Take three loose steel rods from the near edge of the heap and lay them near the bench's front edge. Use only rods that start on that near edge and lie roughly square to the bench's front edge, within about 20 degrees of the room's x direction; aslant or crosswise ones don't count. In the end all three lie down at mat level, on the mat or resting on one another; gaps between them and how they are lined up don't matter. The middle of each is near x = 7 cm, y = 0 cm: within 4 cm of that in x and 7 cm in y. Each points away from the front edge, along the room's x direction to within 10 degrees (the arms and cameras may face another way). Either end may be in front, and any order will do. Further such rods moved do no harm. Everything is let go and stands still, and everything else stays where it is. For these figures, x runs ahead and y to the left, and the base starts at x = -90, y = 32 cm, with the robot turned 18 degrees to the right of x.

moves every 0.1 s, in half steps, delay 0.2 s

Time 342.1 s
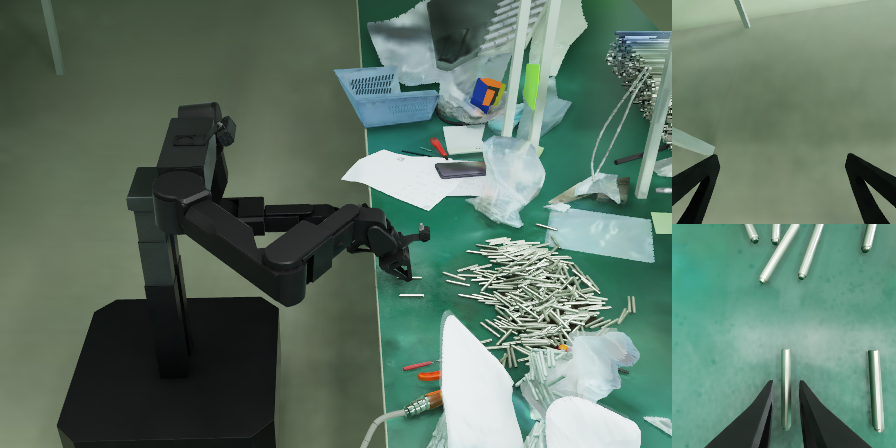C535 R548801630550587500500500400019e476746577 L533869766582556513505516401099e416842767

R565478462500520498513
R575492462500520500513
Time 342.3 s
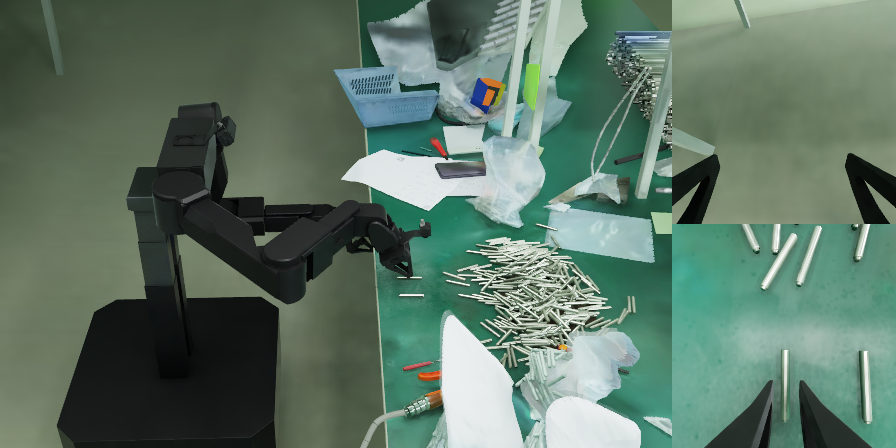C535 R551796628550586499497500400019e476744577 L533869766582556513505516401099e416842767

R571498466500518502507
R571500464500520500500
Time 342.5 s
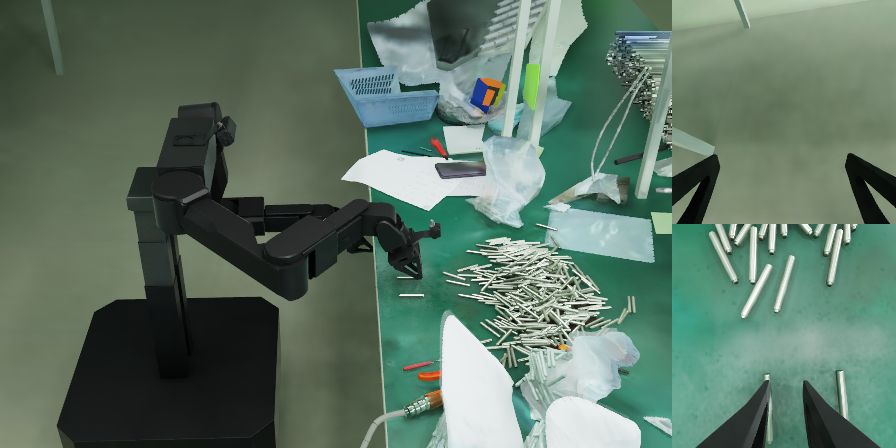C535 R557795625550586496492500400031e478744579 L533869766582556513505516401099e416842767

R569504462500520500500
R563508466500518502500
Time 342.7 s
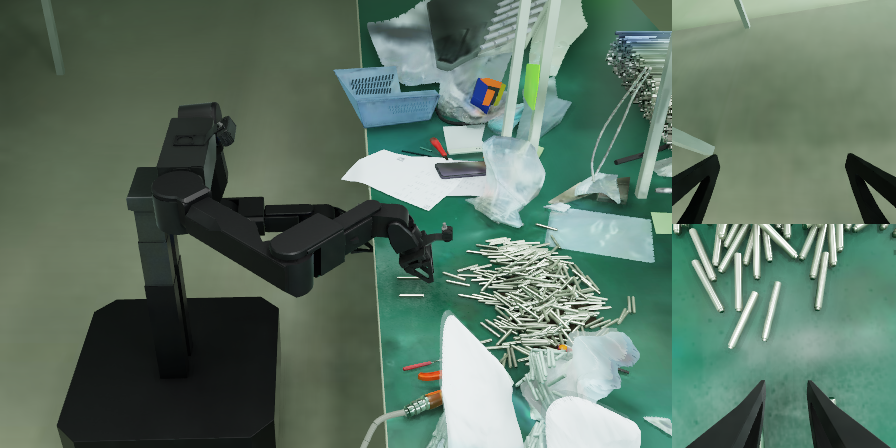C535 R563795622550586493486500401031e480744582 L533869766582556513505516401099e416842767

R545506475500514500500
R535510479500512500500
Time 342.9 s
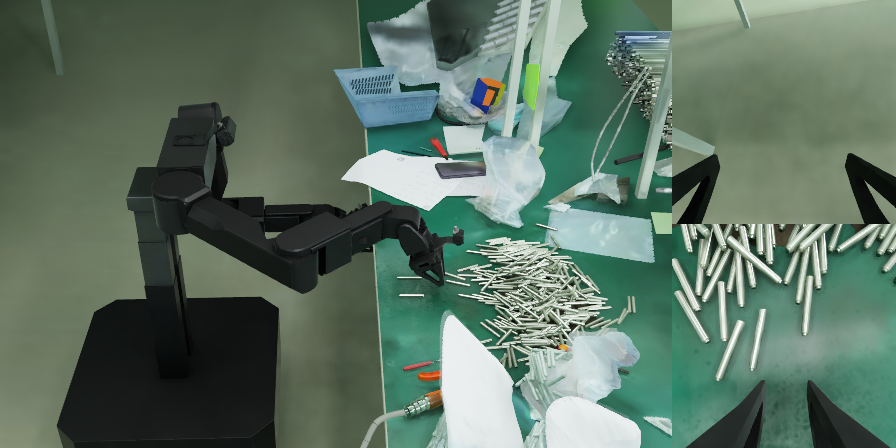C535 R569795619550586491481500402031e482744584 L533869766582556513505516401099e416842767

R531516483500510502500
R530518487500510502500
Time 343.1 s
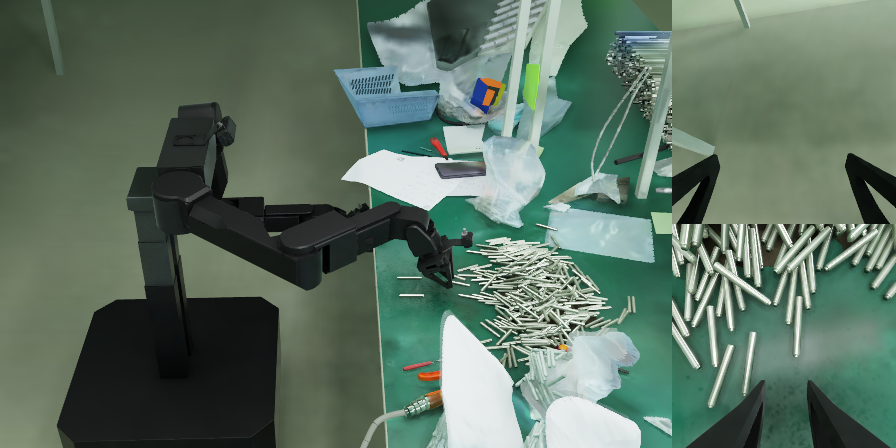C535 R572795617550586489478500402031e484744586 L533869766582556513505516401099e416842767

R522516495502506502500
R516516495
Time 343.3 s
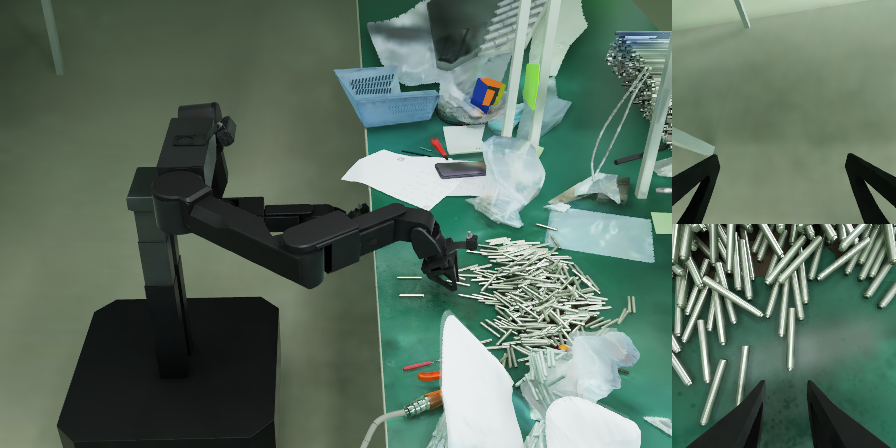C535 R575796615549586487475500403031e485744588 L533869766582556513505516401099e416842767

R514516492
R514516496
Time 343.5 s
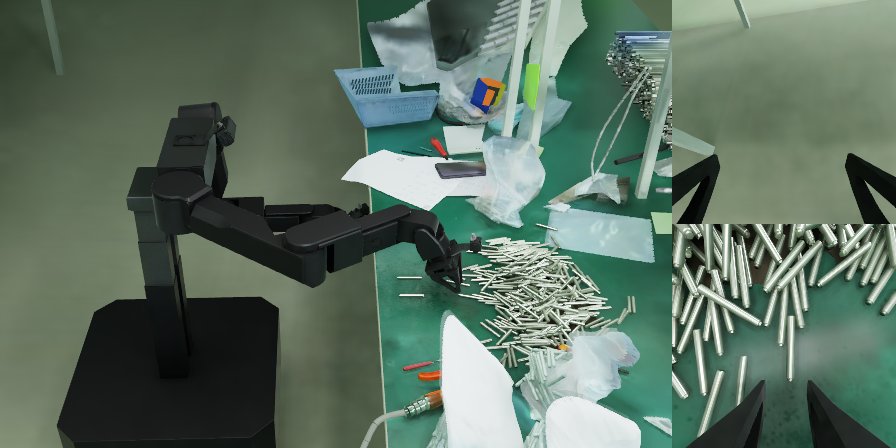C535 R577797614549586487475500403031e486745589 L533869766582556513505516401099e416842767

R516516501
R516516503
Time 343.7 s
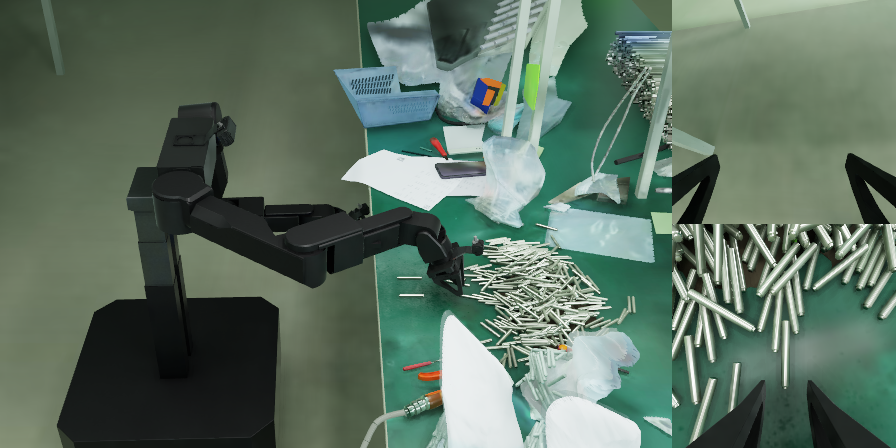C535 R578798613549586487475499403031e486745589 L533869766582556513505516401099e416842767

R514516498
R510512498
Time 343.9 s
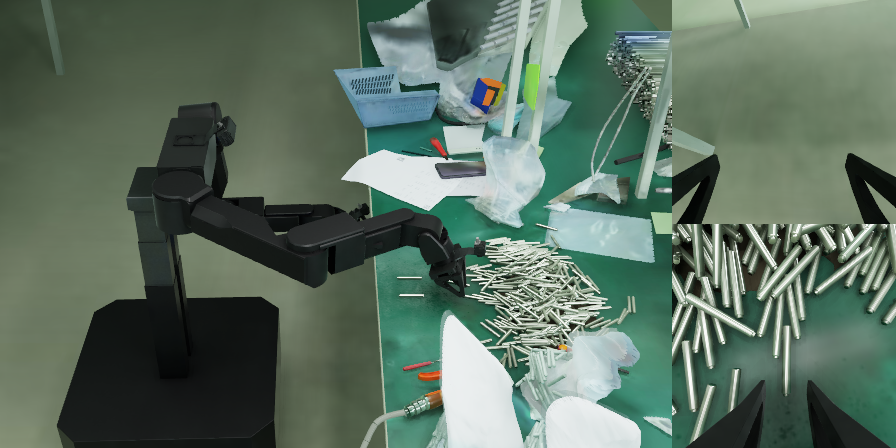C535 R579799613549586487475499403031e487746590 L533869766582556513505516401099e416842767

R506508500
R504506504
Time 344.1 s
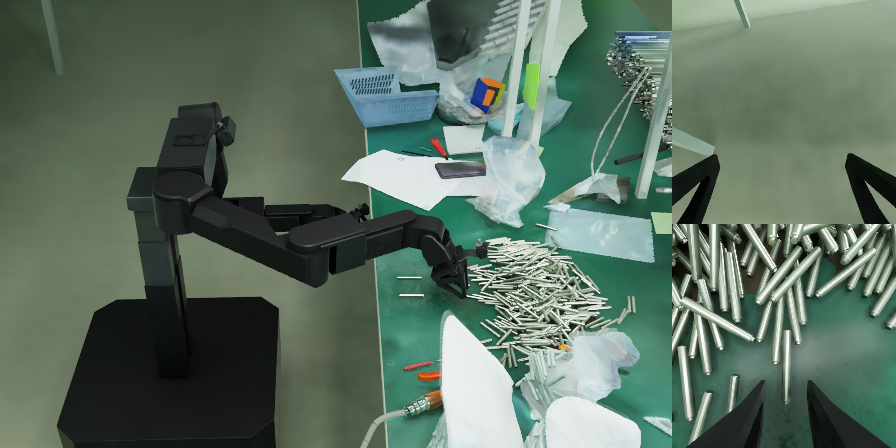C535 R580800613549586487475499403031e487746590 L533869766582556513505516401099e416842767

R504506506
R504506506
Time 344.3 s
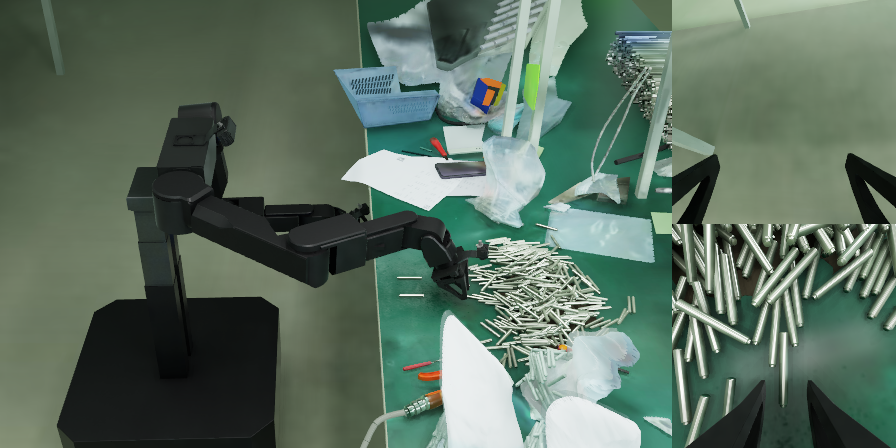C535 R580800612549586486474499403031e488746591 L533869766582556513505516401099e416842767

R502506504
R500504502
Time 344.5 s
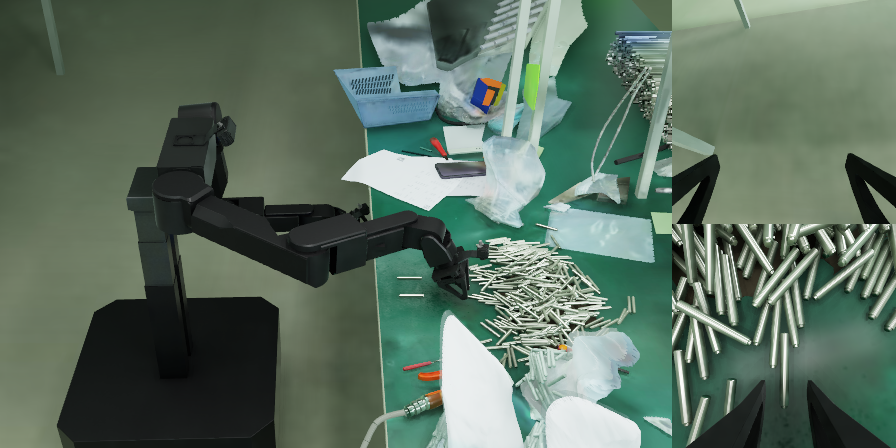C535 R580800613549586487474500403031e488746591 L533869766582556513505516401099e416842767

hold
hold
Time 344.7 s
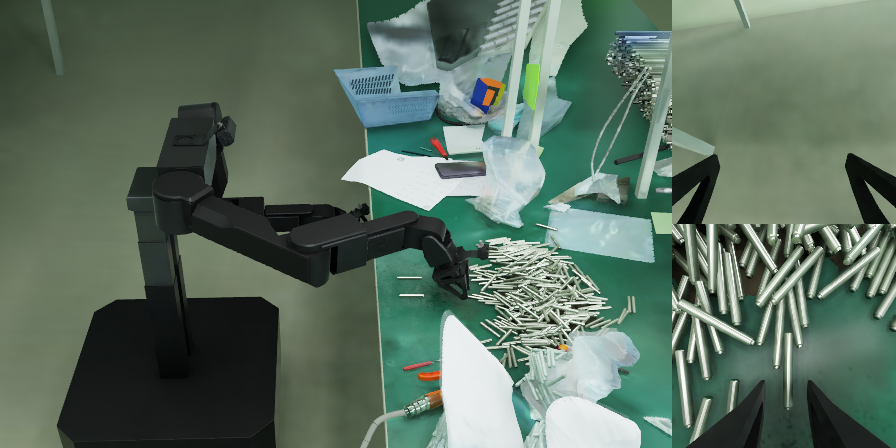C535 R580800613549586487474500403031e488747591 L533869766582556513505516401099e416842767

hold
R500506498500500500493
R500510496500500500493
R498510496500500502489
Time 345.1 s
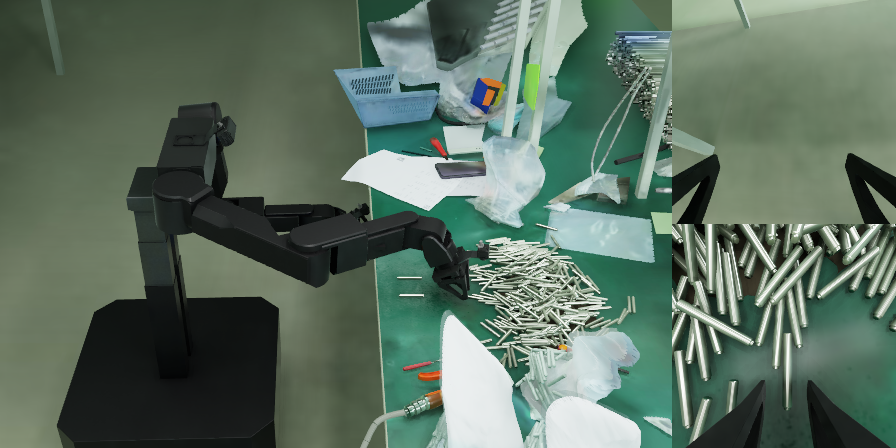C535 R580800613549586487474500403029e488747591 L533869766582556513505516401099e416842767

R498506498500502500493
R498502498500502500488
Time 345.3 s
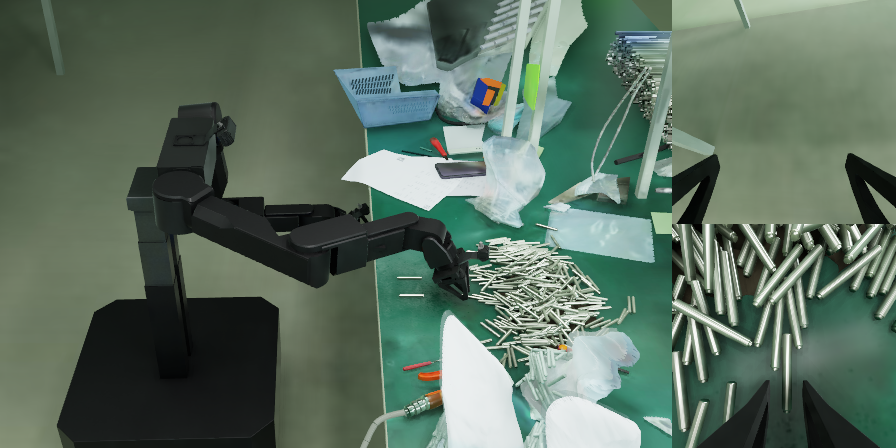C535 R580801613549586487474500403023e488747591 L533869766582556513505516401099e416842767

R498502502500500502492
hold
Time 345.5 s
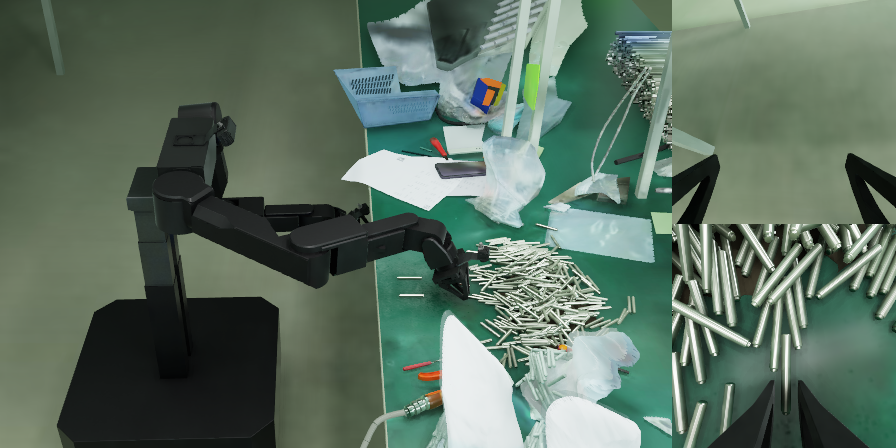C535 R581801613549586486474500403013e488747591 L533869766582556513505516401099e416842767

hold
hold
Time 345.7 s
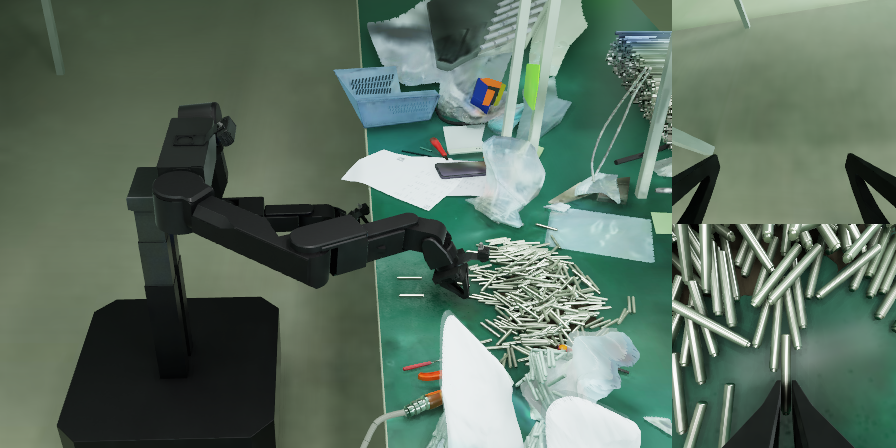C535 R581801613549586486474500403008e488747591 L533869766582556513505516401099e416842767

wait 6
R498484500500498500492
R494466498500498500492
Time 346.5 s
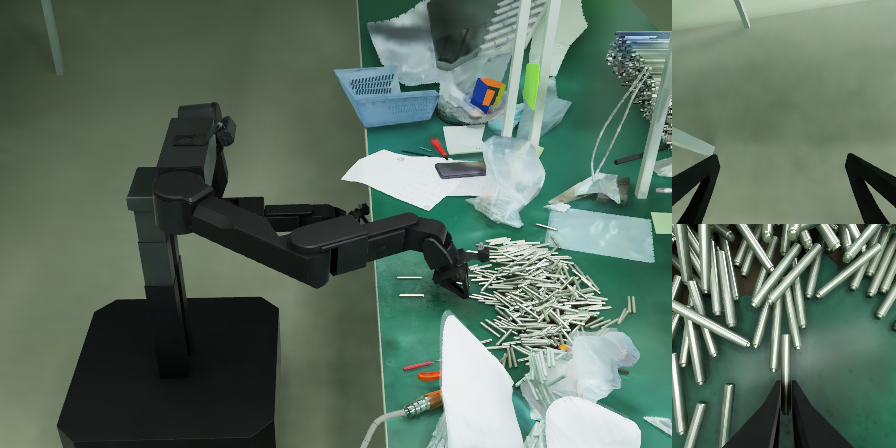C535 R581801613549586486474500404008e488747591 L533869766582556513505516401099e416842767

R478460499498496498494
R466452507500490494494
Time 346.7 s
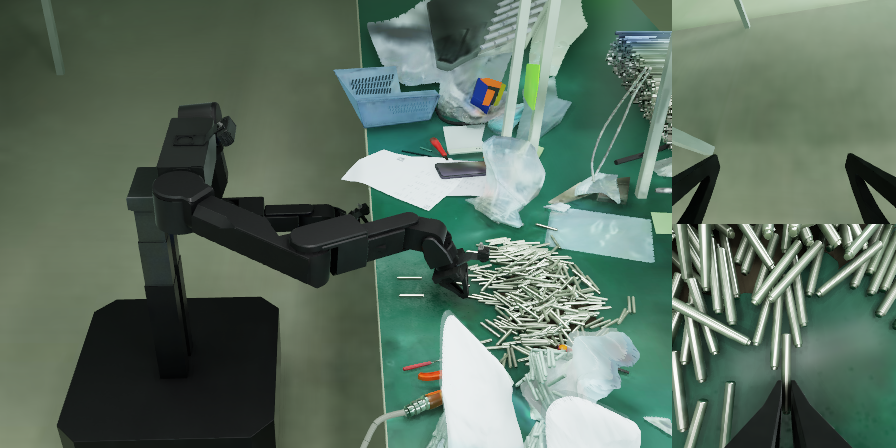C535 R580801613547587487474499403006e488746591 L533869766582556513505516401099e416842767

R446462510500486496494
R434476508500486496494
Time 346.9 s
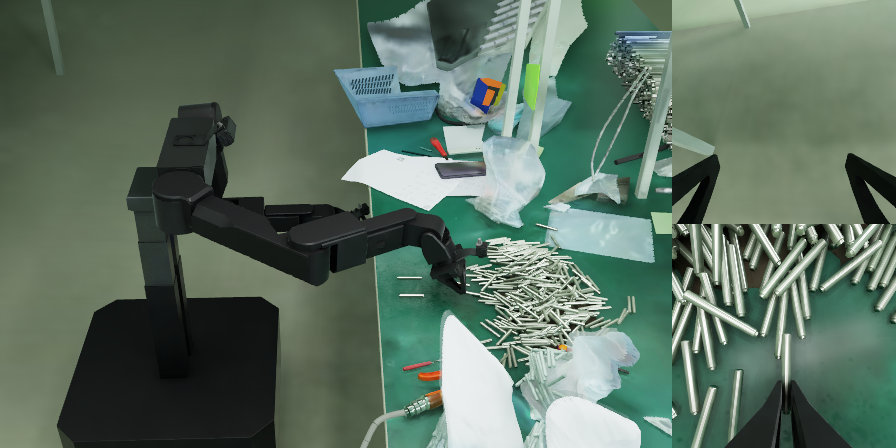C535 R577797616548587488478499403006e486745589 L533869766582556513505516401099e416842767

R442484514500486496494
R439490520498484496494
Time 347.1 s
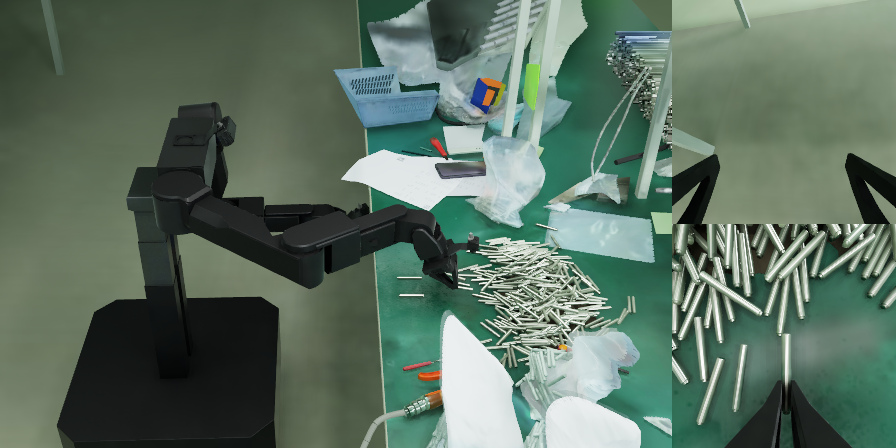C535 R571796616548587490480500402006e483744585 L533869766582556513505516401099e416842767

R433492520498484496494
R439492516500484496494
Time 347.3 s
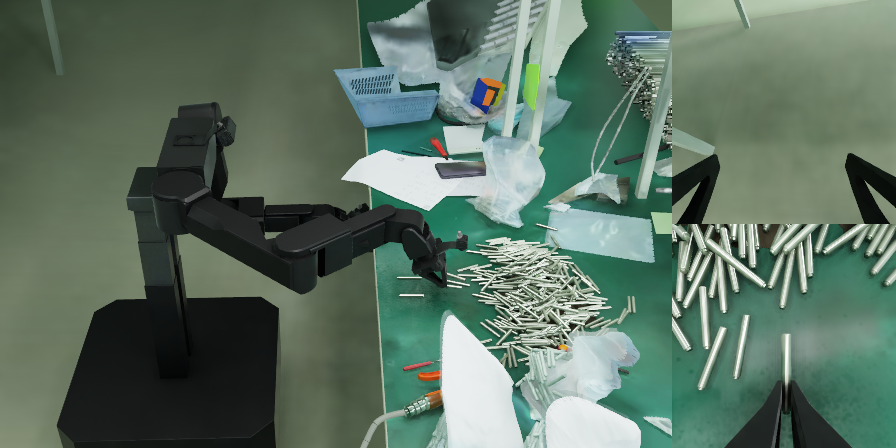C535 R565796618548587492485500401006e480744581 L533869766582556513505516401099e416842767

R448496510500486496494
R454500508500490496494
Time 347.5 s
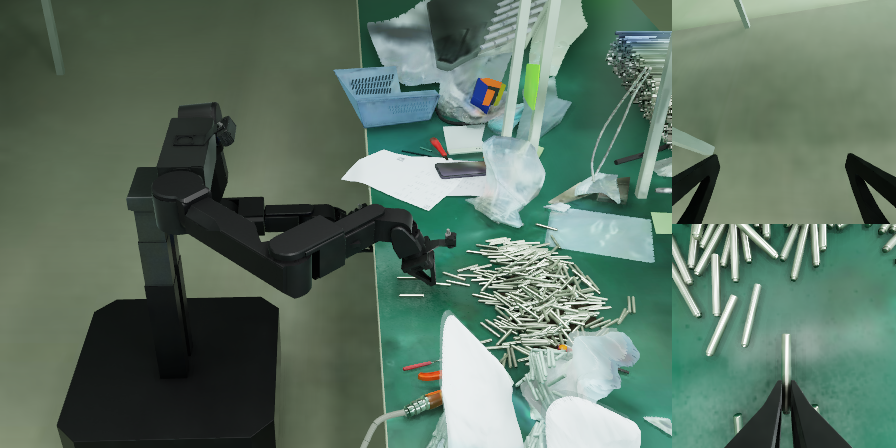C535 R559797620548587495490499401006e477744578 L533869766582556513505516401099e416842767

R456506509500490496494
R464504505500492496494
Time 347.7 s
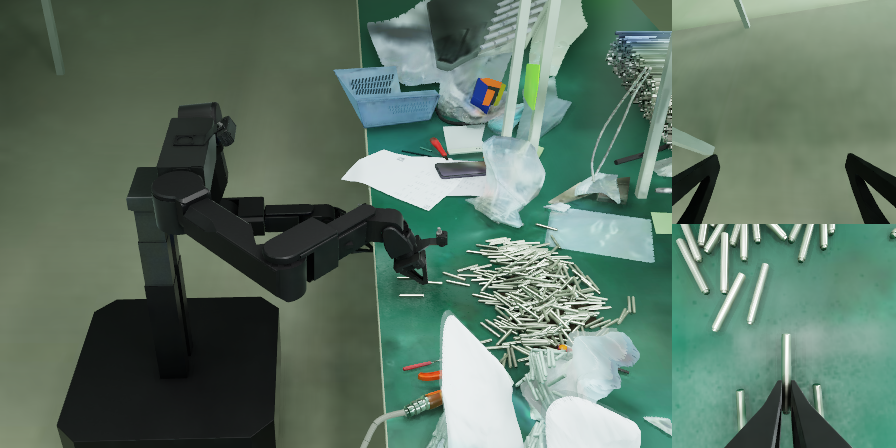C535 R555797621549587496493500400006e475744576 L533869766582556513505516401099e416842767

R468506501500494498494
R476506499
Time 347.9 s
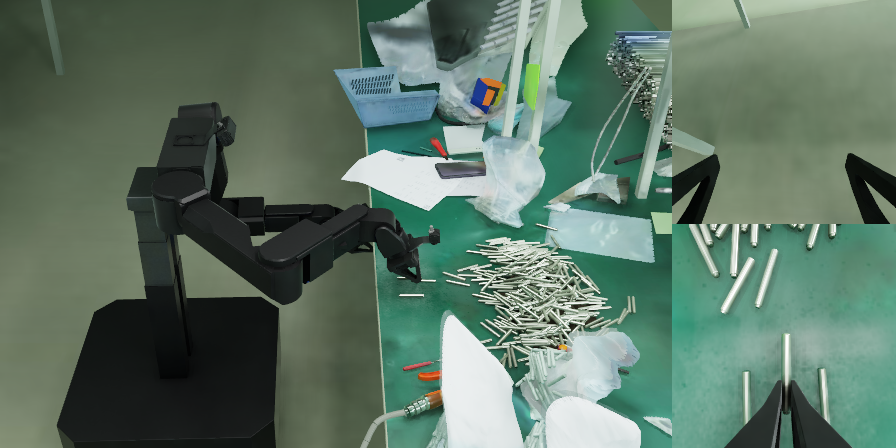C535 R551797622550587498496500400006e473744574 L533869766582556513505516401099e416842767

R482506497500496498494
R484510497
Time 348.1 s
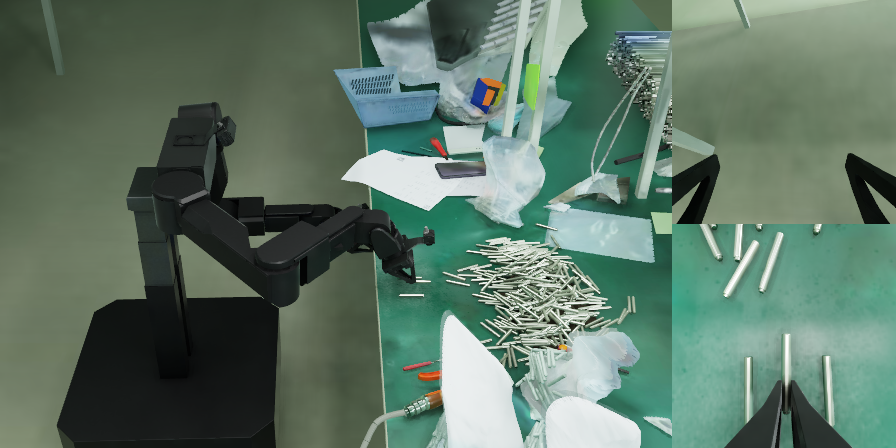C535 R549798623550587498497500400006e472744573 L533869766582556513505516401099e416842767

R484508493
R484508495500496498494
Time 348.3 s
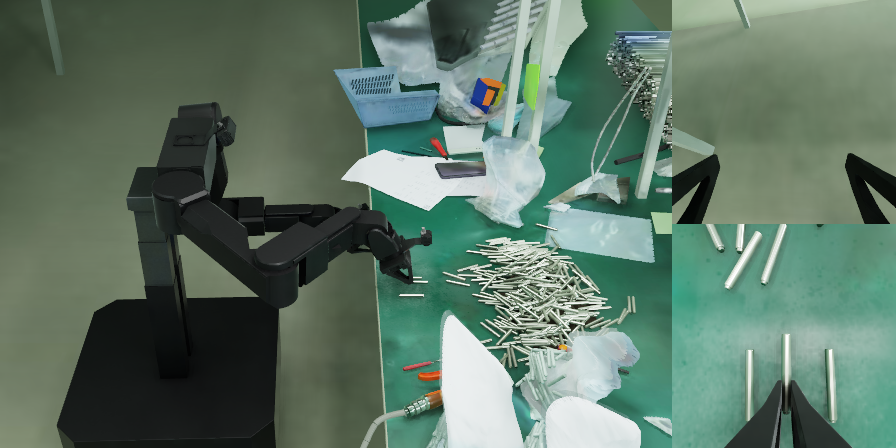C535 R548799623550587499499500400006e472745573 L533869766582556513505516401099e416842767

R484508495
R488504492
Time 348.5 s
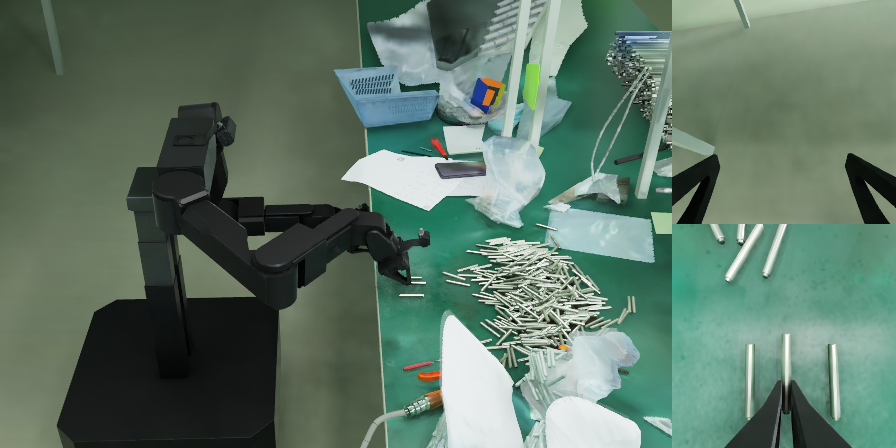C535 R547800623550587500500500400006e471745572 L533869766582556513505516401099e416842767

R494500494
R498498492
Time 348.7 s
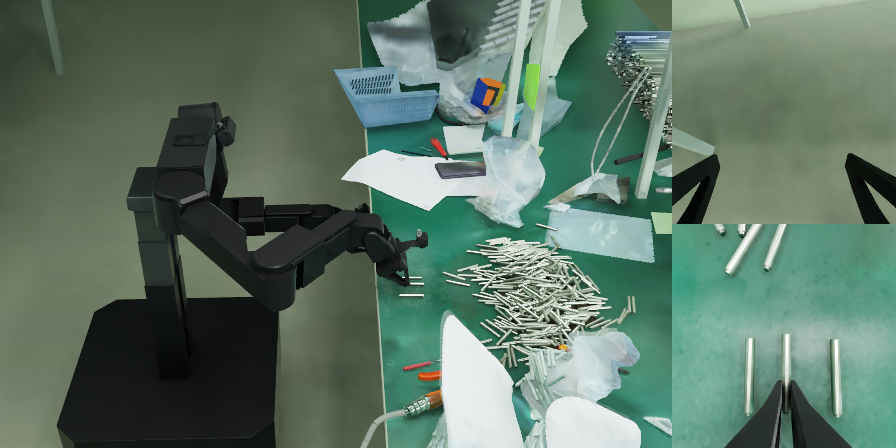C535 R546801623549587500500500400006e471746572 L533869766582556513505516401099e416842767

R498496492
R498498492
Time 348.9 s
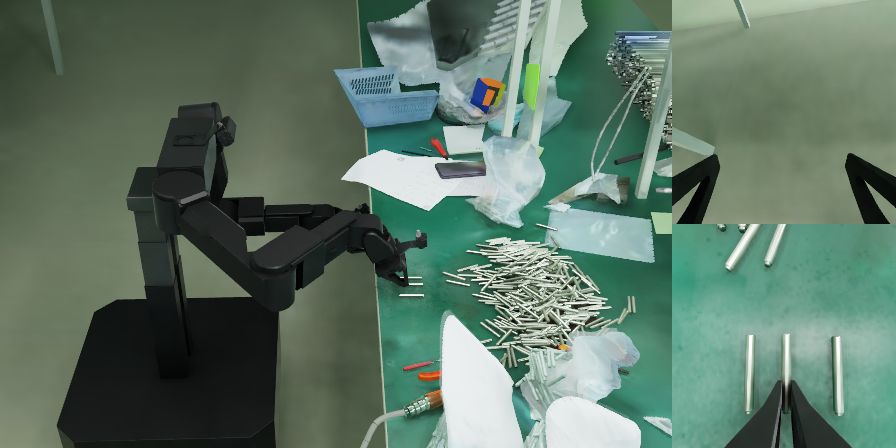C535 R546801623550587500500500400006e470746571 L533869766582556513505516401099e416842767

R498496492
R498498494
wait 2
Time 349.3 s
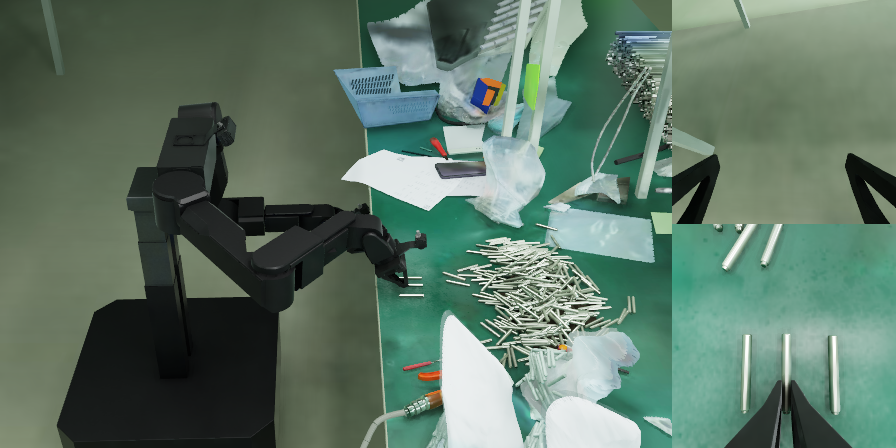C535 R545801622550587500500499400006e470746571 L533869766582556513505516401099e416842767

hold
R500500500
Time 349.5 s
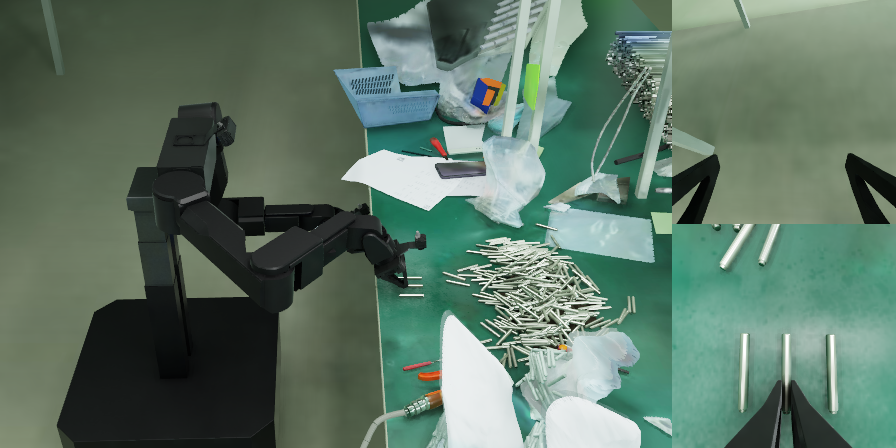C535 R545801622550587500500499400006e470746571 L533869766582556513505516401099e416842767

R500504500
R500504500500500500515
R500502500500500500515
R500484500500500500512
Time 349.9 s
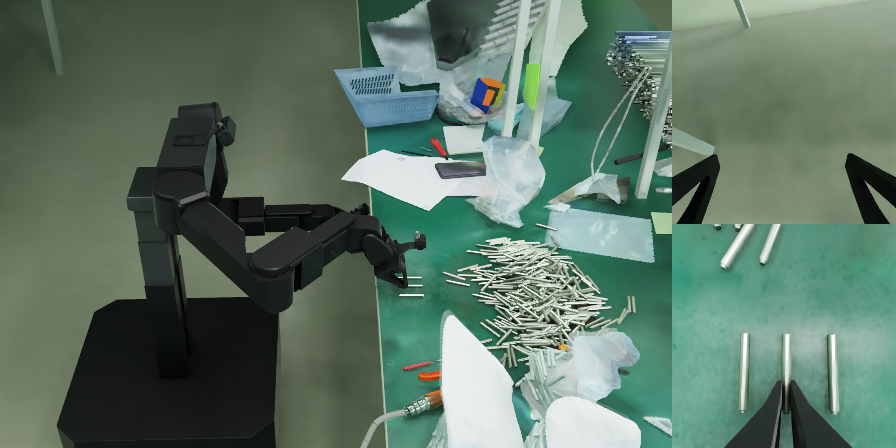C535 R545801622550586500500499400008e470746571 L533869766582556513505516401099e416842767

R500472500
R484450499
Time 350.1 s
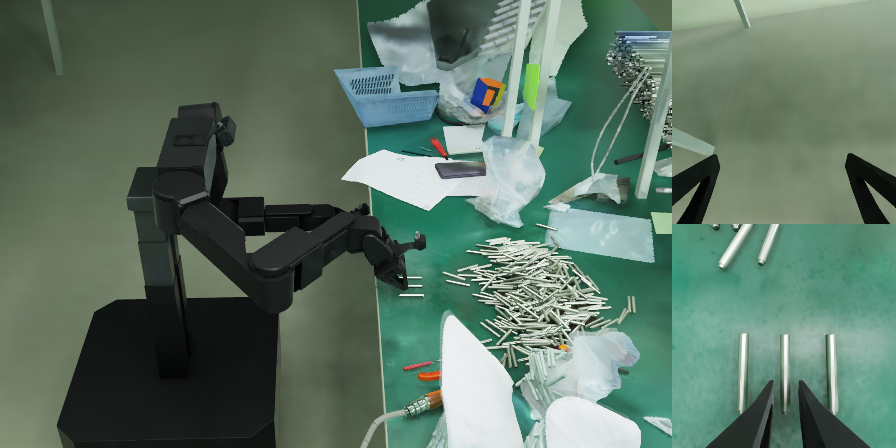C535 R545801622550587499500499400019e470746571 L533869766582556513505516401099e416842767

R470432499
R464426499
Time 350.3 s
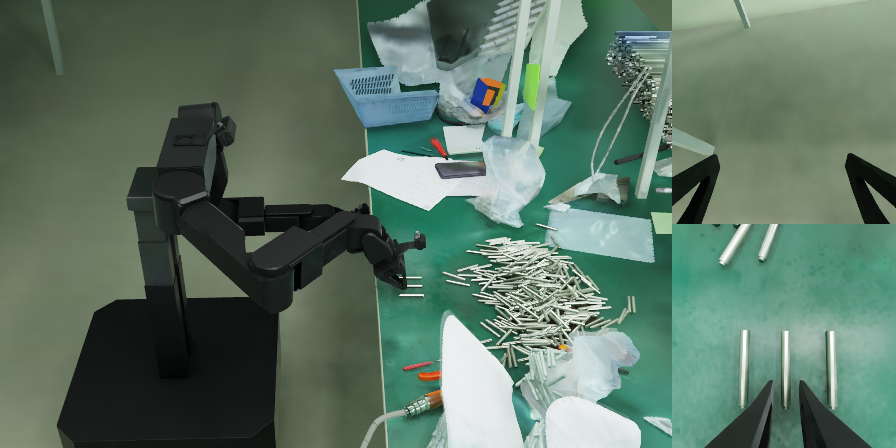C535 R544799622549587500500499400019e468745570 L533869766582556513505516401099e416842767

R464430501
R480454503
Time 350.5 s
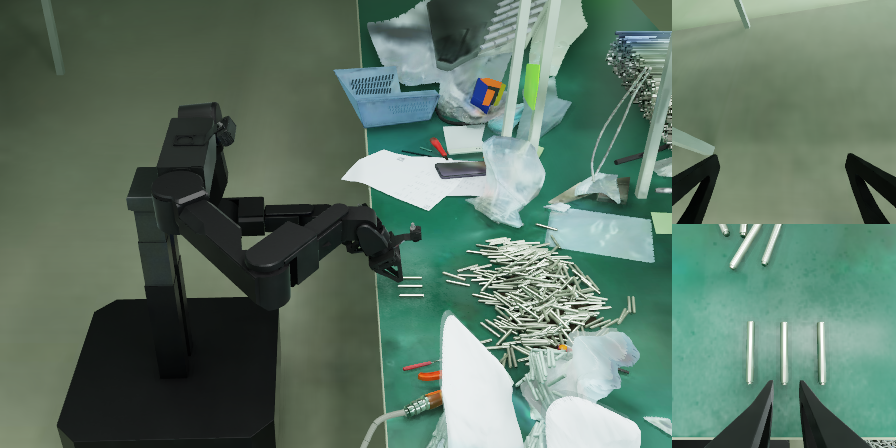C535 R540792622549587500500500400019e466742569 L533869766582556513505516401099e416842767

R496478504
R500496502
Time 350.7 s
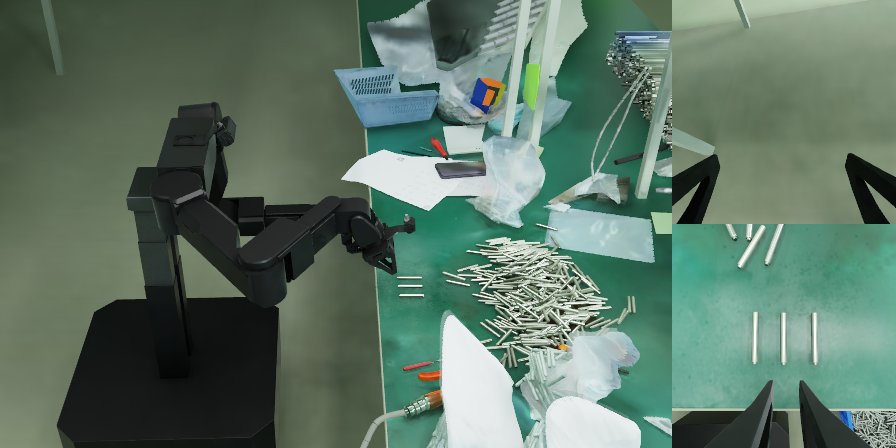C535 R537786622550586500501500400019e464739568 L533869766582556513505516401099e416842767

hold
hold
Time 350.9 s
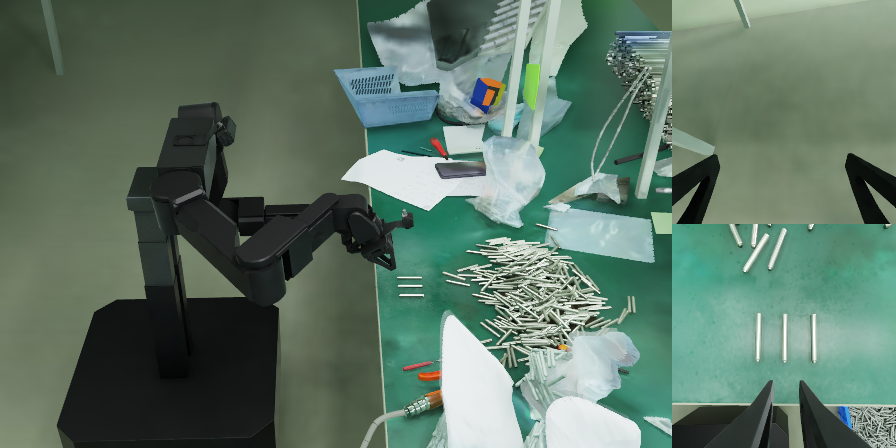C535 R537786622551586500501500400019e464739568 L533869766582556513505516401099e416842767

hold
hold
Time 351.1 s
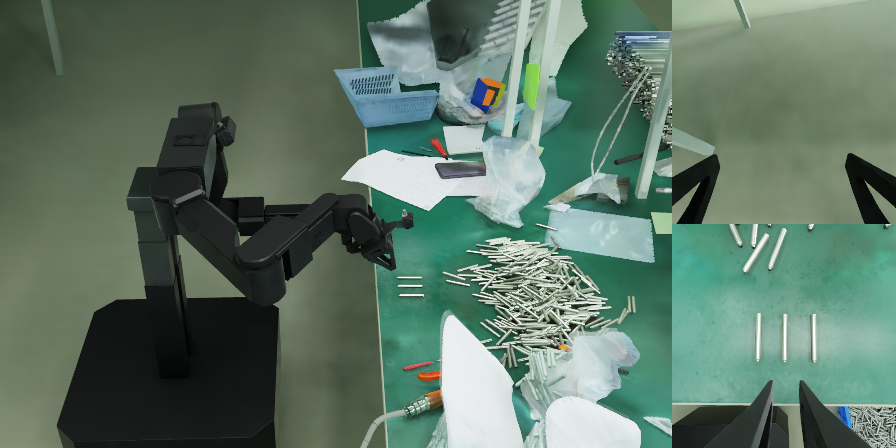C535 R537786622551586500501500400019e464739568 L533869766582556513505516401099e416842767

hold
hold
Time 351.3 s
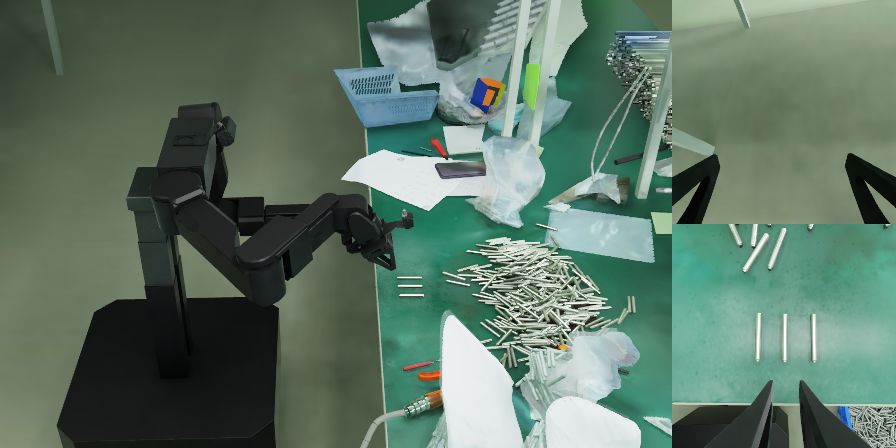C535 R537786622550586500501500400019e464739568 L533869766582556513505516401099e416842767

hold
hold
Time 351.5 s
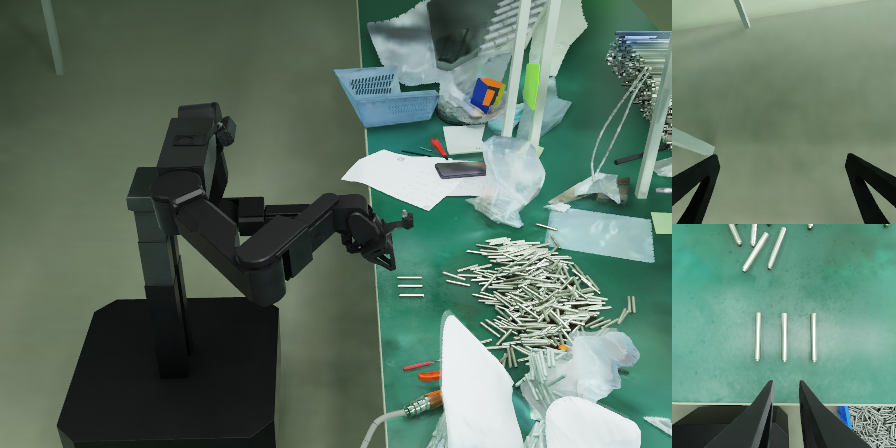C535 R537786622550586500500500400019e464739568 L533869766582556513505516401099e416842767

hold
hold
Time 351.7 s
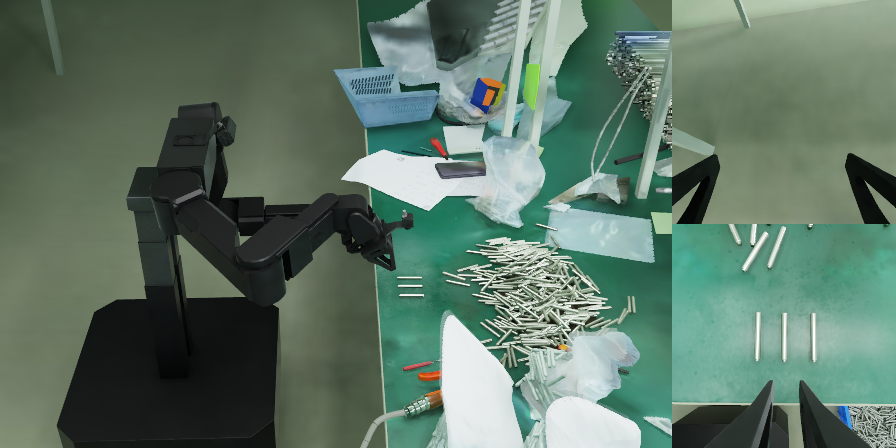C535 R537786622550586500500500400019e464739568 L533869766582556513505516401099e416842767

hold
hold
